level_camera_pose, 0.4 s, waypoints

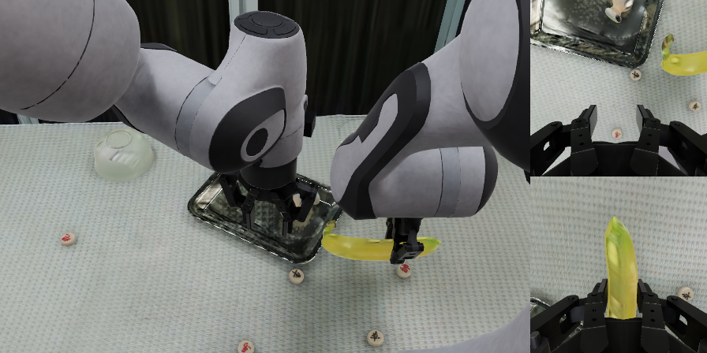R 207 727 532, 0 100 0, 7 0 -100, 30. L 5 647 518, 1 100 0, 96 -1 -28, 46. Camera 816, 0 73 68, 100 0 0
R552682383500600500507500400030 L501662380501600500596499472046

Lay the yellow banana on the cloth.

R577683370500600500539500408005 L514677382500600500599500487046
